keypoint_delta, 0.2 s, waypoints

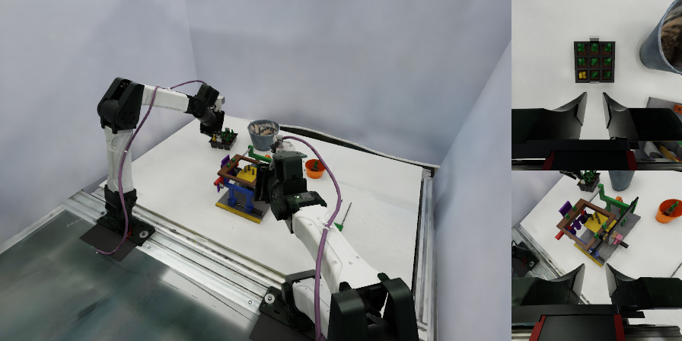R 22 520 553, -27 41 87, 96 21 20, 44. L -176 595 975, 19 72 67, 96 0 -28, 34. Camera 692, -1 63 77, 100 1 0

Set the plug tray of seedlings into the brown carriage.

R500500500495499499504501501 L501500502500497502500497502
